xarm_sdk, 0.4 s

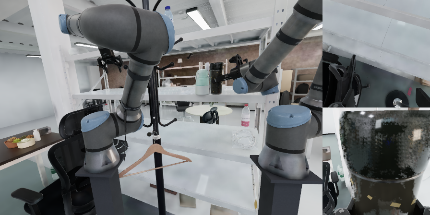R 431 -214 525, 63 72 -30, 75 -66 1, 74. L 373 429 622, 48 0 -88, 1 -100 1, 87. Camera -565 -1 588, 97 14 -21, 13 -99 -7
right.set_servo_cartesian([431.0, -214.4, 524.6, 178.9, -72.2, 49.9])
right.set_gripper_position(720)
left.set_servo_cartesian([373.4, 429.5, 621.7, 179.4, -28.4, 1.1])
left.set_gripper_position(848)

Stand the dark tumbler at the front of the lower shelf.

right.set_servo_cartesian([425.2, -190.1, 500.9, 179.9, -72.0, 53.7])
right.set_gripper_position(331)
